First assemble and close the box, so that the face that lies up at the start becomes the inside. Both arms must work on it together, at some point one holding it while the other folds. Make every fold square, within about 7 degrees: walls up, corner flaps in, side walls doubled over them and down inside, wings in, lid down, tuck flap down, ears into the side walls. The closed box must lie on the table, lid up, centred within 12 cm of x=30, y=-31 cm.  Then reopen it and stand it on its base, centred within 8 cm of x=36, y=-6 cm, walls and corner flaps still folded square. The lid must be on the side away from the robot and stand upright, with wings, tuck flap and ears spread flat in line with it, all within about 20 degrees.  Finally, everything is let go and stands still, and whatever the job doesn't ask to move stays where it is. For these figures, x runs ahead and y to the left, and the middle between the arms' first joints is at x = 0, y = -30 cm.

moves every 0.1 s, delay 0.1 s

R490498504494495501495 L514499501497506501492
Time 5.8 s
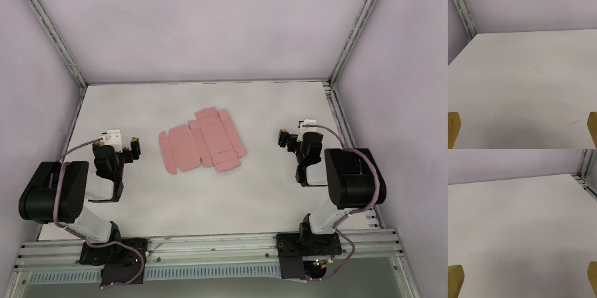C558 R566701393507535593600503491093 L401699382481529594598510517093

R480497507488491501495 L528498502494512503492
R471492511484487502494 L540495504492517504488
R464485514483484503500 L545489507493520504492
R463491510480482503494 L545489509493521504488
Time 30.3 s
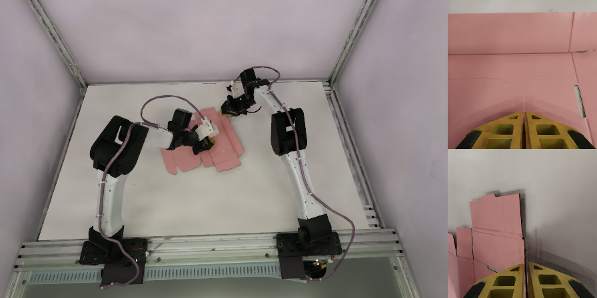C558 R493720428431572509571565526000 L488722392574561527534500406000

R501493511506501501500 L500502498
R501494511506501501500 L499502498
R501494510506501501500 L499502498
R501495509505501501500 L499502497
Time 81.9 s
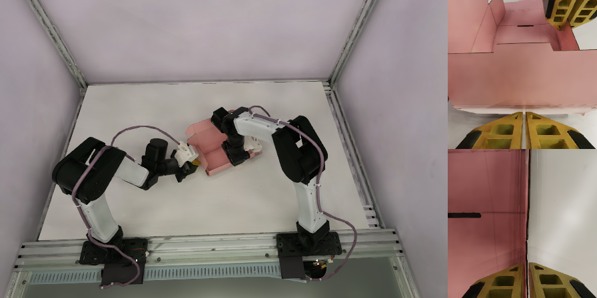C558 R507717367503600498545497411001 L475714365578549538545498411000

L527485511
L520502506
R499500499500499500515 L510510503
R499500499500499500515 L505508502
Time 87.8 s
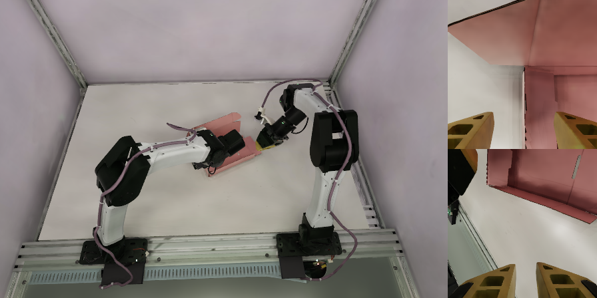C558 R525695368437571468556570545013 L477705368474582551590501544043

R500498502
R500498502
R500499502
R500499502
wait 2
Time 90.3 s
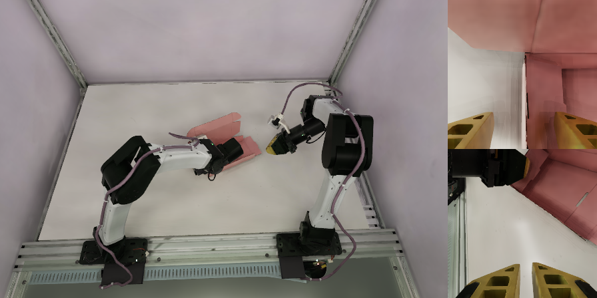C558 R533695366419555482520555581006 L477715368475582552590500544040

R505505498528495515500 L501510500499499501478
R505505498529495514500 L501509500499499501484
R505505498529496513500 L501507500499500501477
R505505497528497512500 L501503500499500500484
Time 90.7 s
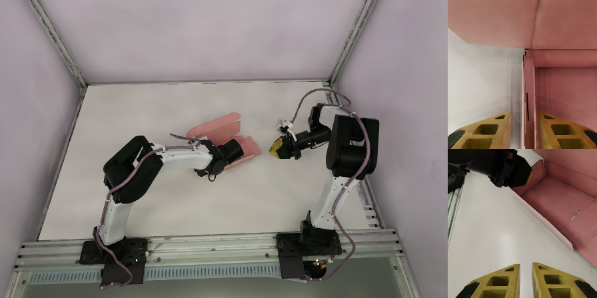C558 R536695365413547490509536593006 L477718367474582551590501544011

R503504498522498510500 L502499501500500499495
R503504498522499509493 L502499501500500499495
R503504498523499509493 L502499501500500499495
R503504497519500508500 L502499501
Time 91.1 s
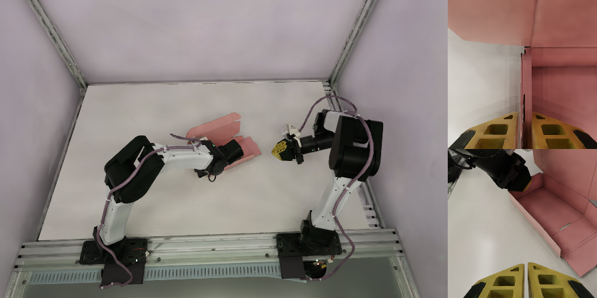C558 R538696365409541498504515599000 L477718367474582551590502544006

R501504498513500506500 L502499501
R499503498508500504500 L502499501
R499503498504500503500 L502499501
R499503497502501503500 L502499500
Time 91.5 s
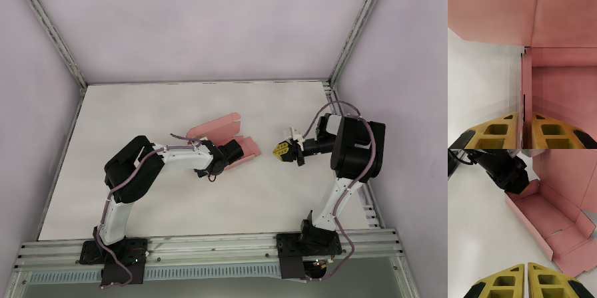C558 R539696365407538502504503600000 L477718367474582551590502544006

R499504496501501503500
R499503497
hold
hold
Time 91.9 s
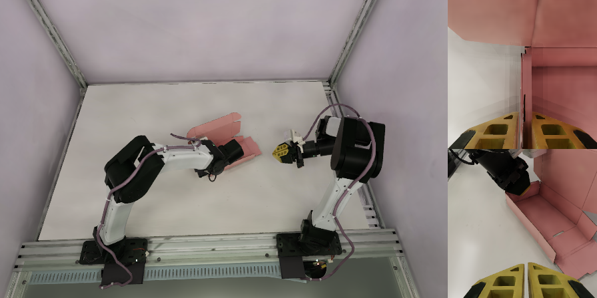C558 R538697364407536503504502600000 L477718367474582551590501544006

hold
hold
hold
L494495503500505500495
L489490505500511500495
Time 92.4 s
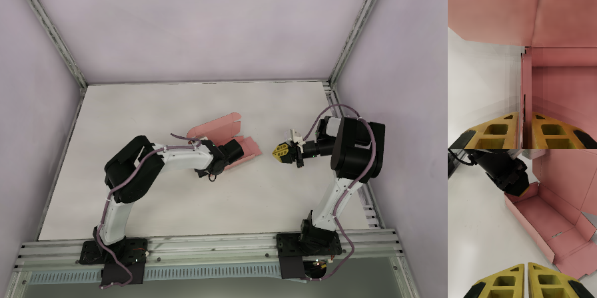C558 R538697364406535504505501600000 L478718367474582551590501544006

L483490506500516500495
L480490508500519500495
L481490512500521499495
L485490512501522499495
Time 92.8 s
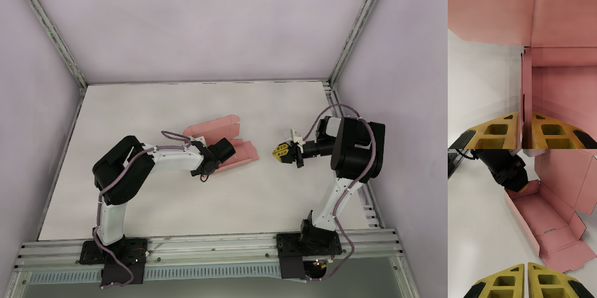C558 R538697364406535504505501600000 L473718368480583552595503532006

R493507511 L489490511501522499495
R486513523 L491490510502522499495
R484515526 L495491509502518498495
R480520533 L494495508502518498495
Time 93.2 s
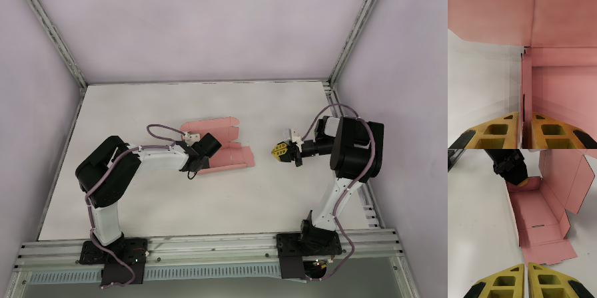C558 R536698366407536504504499600000 L468717371489584554599503514006

R480522540497502500500 L494498508502518498495
R482519539498502500500 L494499507502516498495
R480521538 L496498504502512498495
R480522536498503501500 L498498501501508498495
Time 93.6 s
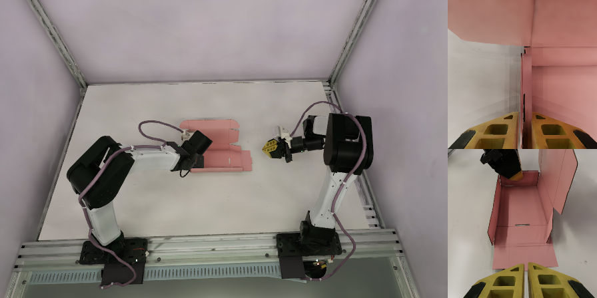C558 R530704373407536503503500600000 L466718373497583555600503501006

R480523534498502501500 L498498498501506498495
R485516528 L498497498500504498495
R487513525 L497497497500503498495
R487511523 L497497497500503498495
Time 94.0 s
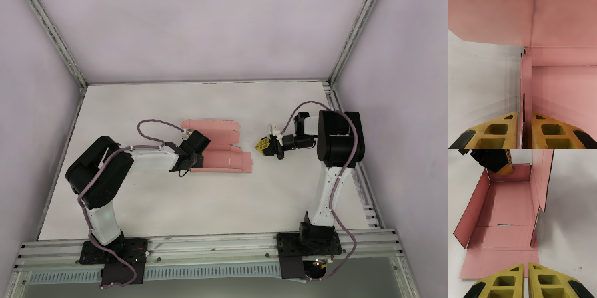C558 R525710379407537503504501600000 L466718374500583556600502497006

R486513521 L498497497
R486513519 L499497499
R488511518 L500498501
R490510517 L500498502
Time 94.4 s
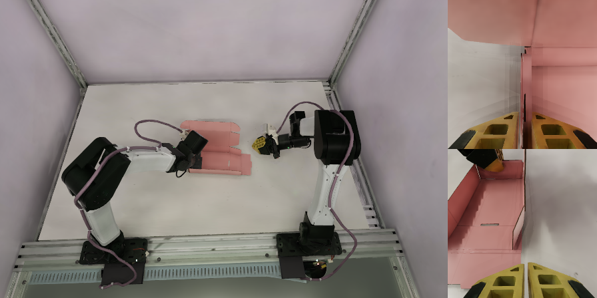C558 R523713382407537504504501600000 L466718373502583555600501494006

R490509516 L500498501
R490510516 L500498501
R489510515 L500498501
R491508514 L500498502
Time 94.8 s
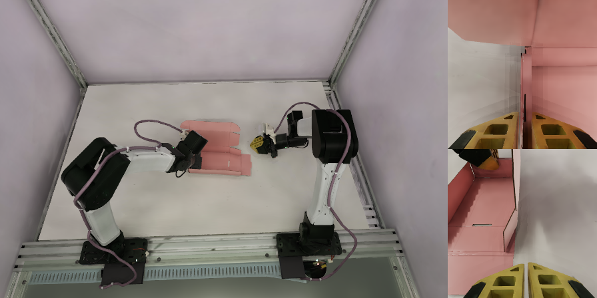C558 R521714384407536504505501600000 L465718373502583555600501494006

R493507512 L500498502
R494505511 L500498502
R495505510 L500498502
R495505510 L500499501
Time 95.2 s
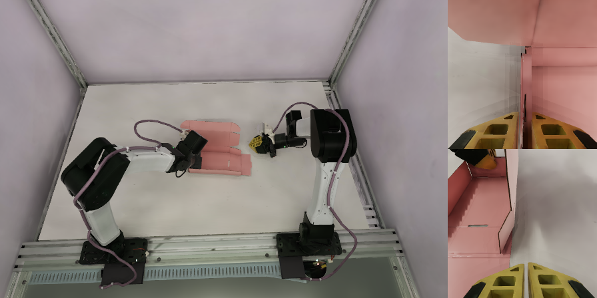C558 R520715385407536504505501600000 L465718373503583555600501494006

R495505509
R495504507
R497502504
R499501503
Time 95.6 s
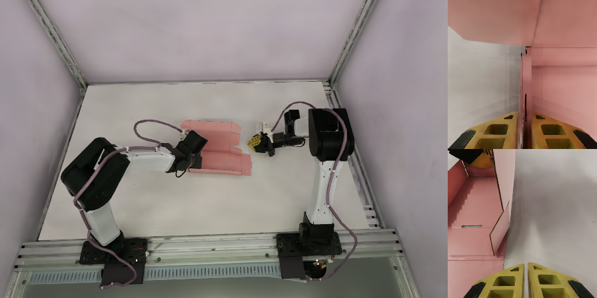C558 R519716386407536504505502600000 L466718373503583556600501494006

hold
hold
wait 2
R488501499
R477502498
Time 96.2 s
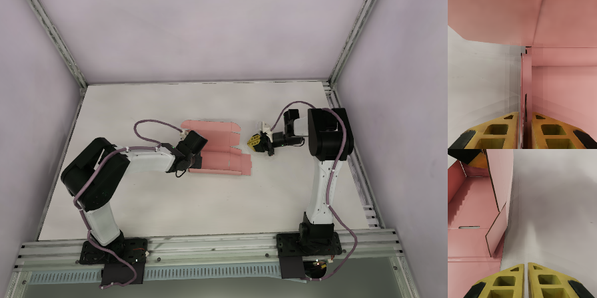C558 R519716387407536504505502600000 L466718373503583556600501494006

R469503492
R469504486
R480502480
R489496478503504498500
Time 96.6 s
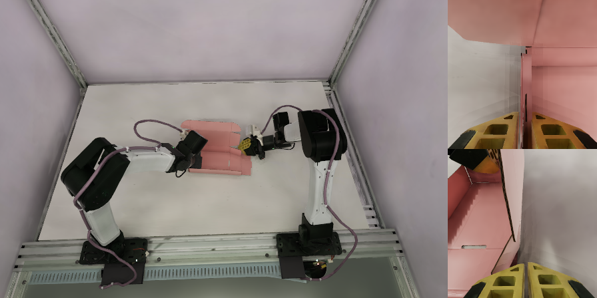C558 R509719383406535500502506600000 L466718373503583556600501494006

R490491478505504498500
R486487481507504499500
R482489490507503499500
R483490497507503498500
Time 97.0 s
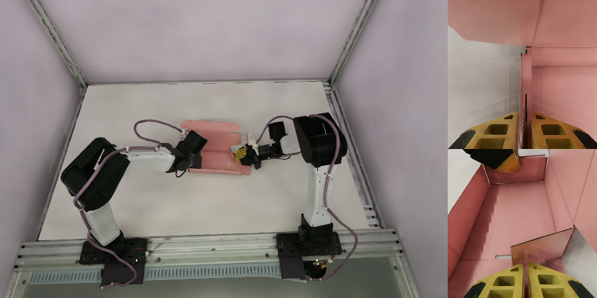C558 R504720373406535500503508600000 L465718373503583556600501494006

R491489506507504498500
R498490507507504498500
R517490502506504498500
R532491496505504498500
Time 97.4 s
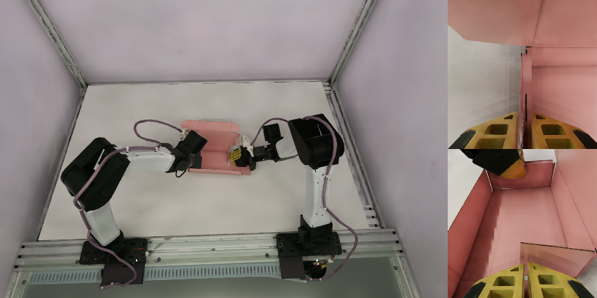C558 R501719372406535500503506600000 L465718373503583556600501494006

R530491494504503498500
R530492483504501499500
R527494469503499499500
R522494455
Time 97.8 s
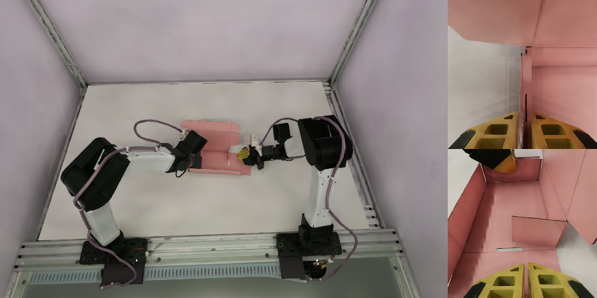C558 R509718372407536505507503600000 L465718373503583556600501494006

R517494450
R509493463502498500500
R500494464503498501500
R495494464504499501500
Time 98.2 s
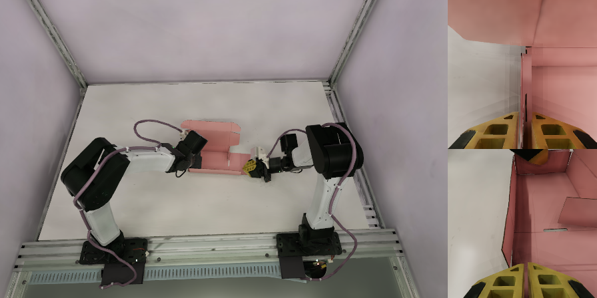C558 R514718360407536504506505600000 L465718373503583556600501494006

R495495468503500500500
R484493490505500500500
R476492511506501500500
R480495524505502499500
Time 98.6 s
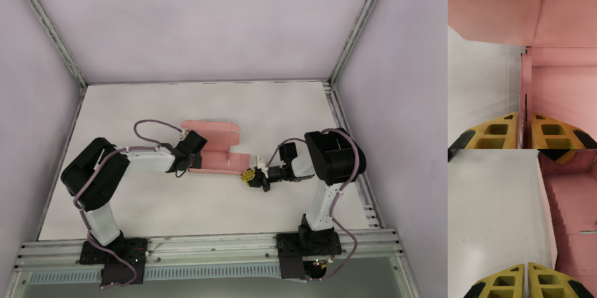C558 R510717351406535501503506600000 L465718373503583556600501494006

R490499535503504499500
R493500544503505498500
R491500544504504498500
R492501529503504497500
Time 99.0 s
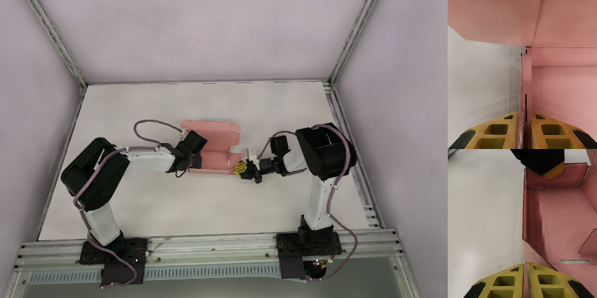C558 R504716360406533501502504600000 L465718373502583556600501494006

R493503517501504497500
R493503507501503497500
R492502508502503497500
R495500509503503498500
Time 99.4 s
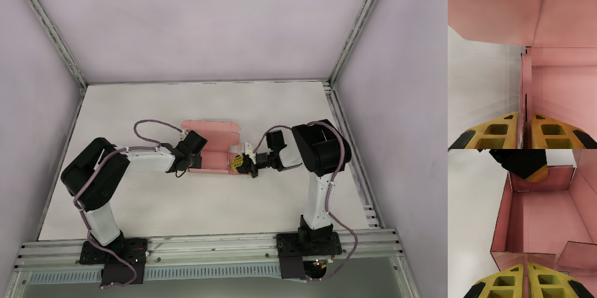C558 R501717364406534501503505600000 L465718373502583556600501494006

R498500510504503498500
R515499510504503498500
R531498510504503498500
R531499507503502498500
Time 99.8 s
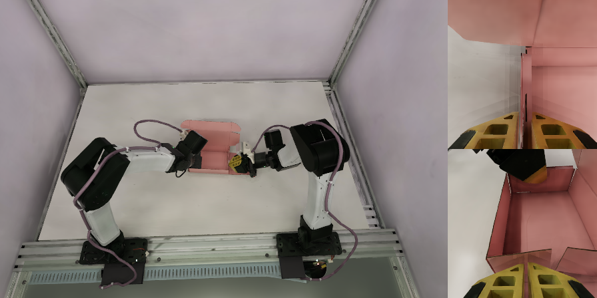C558 R502717365406535502504505600000 L465718373502583556600501494006

R537496503503501499500
R537493498503498499500
R530492496503497500500
R535491496503498500500
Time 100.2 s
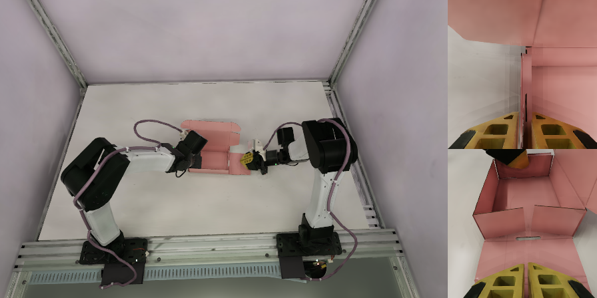C558 R513718369407536506508503600000 L465718373502583556600501494006

R537492491501497500500
R531493490500497500500
R519495488 L502491500500500506495
R505500482497496501500 L503483500501500512495
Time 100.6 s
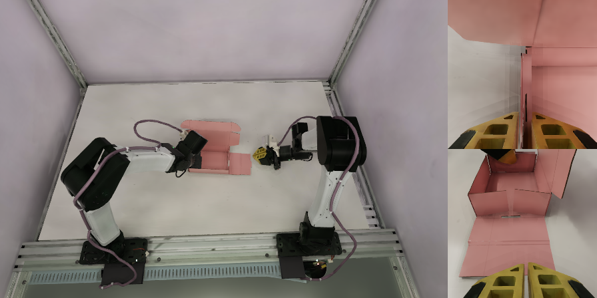C558 R524715373407536508508498600000 L465718373502583556600501494006

R499500483496497501500 L504476501501499517495
R499499488497498501500 L506474501501500520495
R500499490498499501500 L502479498500499523495
R500499491 L498488495498498526495
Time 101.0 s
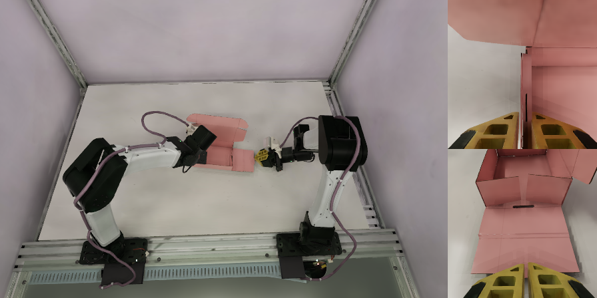C558 R525716370407536506506499600000 L469708375495580560599511494006

R500499492 L496493492497498529495
R500499493 L496493492497498529495
R500499495 L493497493497498523495
R500500496 L489502494497498517495
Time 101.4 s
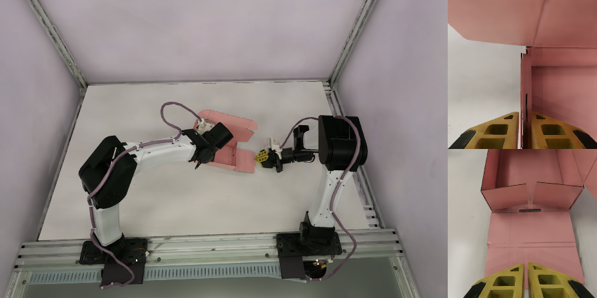C558 R525715369407536505505500600000 L473702375480577561595530494006

R500499497 L483511495496498507495
L482517497496499498495
L483524497496499491495
R500498502 L486523500496500485495
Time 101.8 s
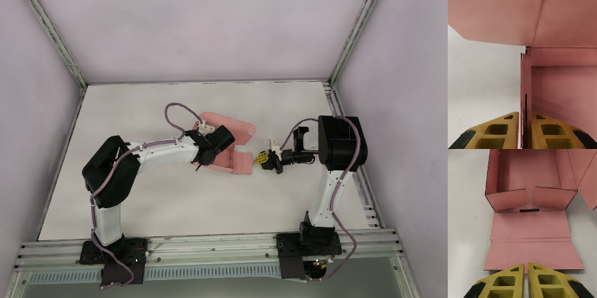C558 R525716368407536504505502600000 L469705373475577559594534495006

R500498502 L496517505498501481495
R500498502 L503515505499502480495
R500498502 L507513505499503483495
R500498502 L508511504499503485495
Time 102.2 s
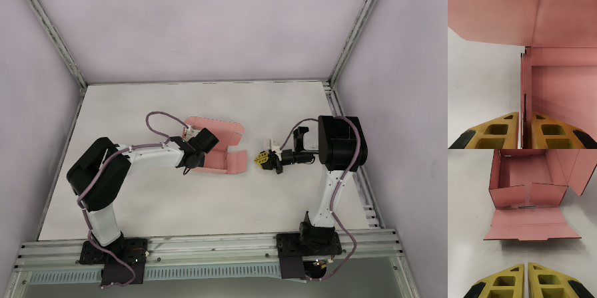C558 R525716368407536504505502600000 L464711372485581557598520498006

R500498501 L509509504499504487495
L507508504499503488495
L506507503499503489495
L506506503499503490495
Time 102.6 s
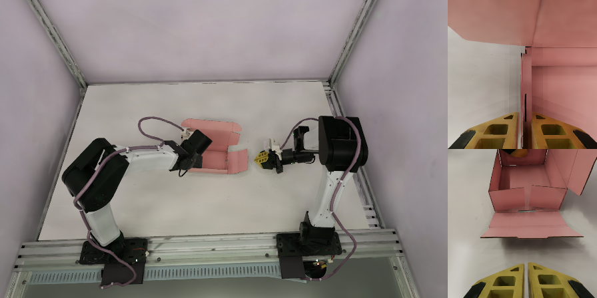C558 R525715368407536504505501600000 L464715373494582556600509497006

L506505503499503492495
L506505503499503494495
L506503503499503496495
L505503502499503497495
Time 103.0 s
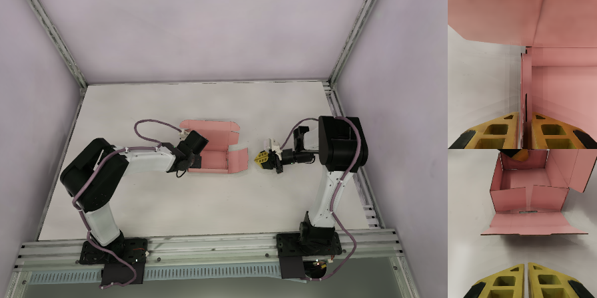C558 R525715368407536504505501600000 L464716373499582557600503497006

L503502501499503498495
L502503501499503499495
L502503500
L502502501
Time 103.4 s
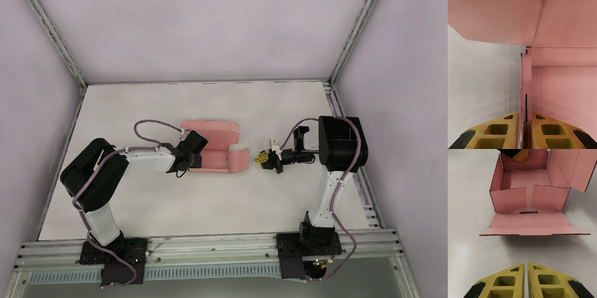C558 R525715368407536504505501600000 L465716373501582557600502497006

L501502501
L501502500
L501502500
L501502499
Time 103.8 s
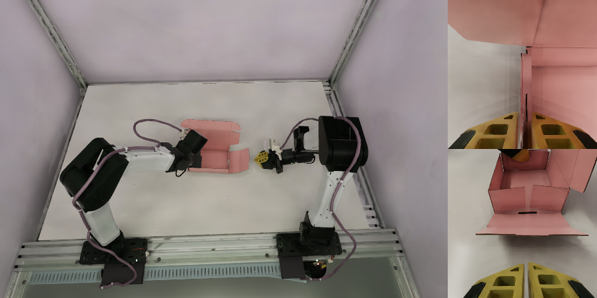C558 R525715368407536505505501600000 L465717373502583556600501495006

L500502499
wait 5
R498505501499500496500
R496509501499500492500
R495513502499500488500
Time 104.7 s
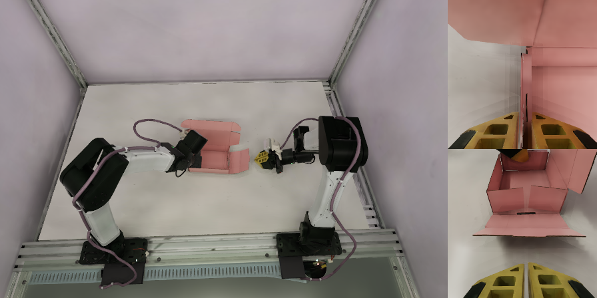C558 R525715368407536505506501600000 L465717373503583556600501494006

R494516503499501485500
R489514504499501488500
R485511505500502491500
R482508506500502494500
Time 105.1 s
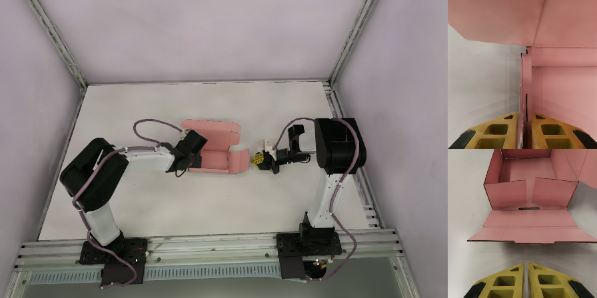C558 R521718367410544503505502600000 L465717373503583556600501494006

R481506508501502495500
R484499510502502496500
R487493510502502497500
R487490510503503497500
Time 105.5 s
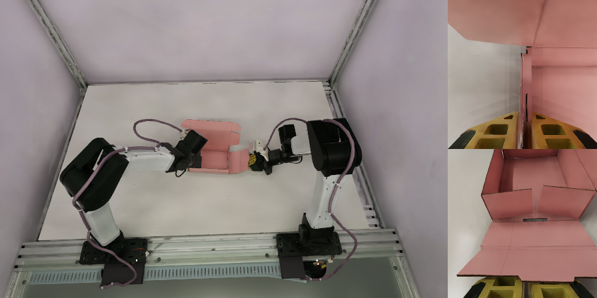C558 R515719367411546502504504600000 L465717373503583556600501494006

R486490509502502497500
R483494508502502497500
R482497508502502497500
R483500510502503497500
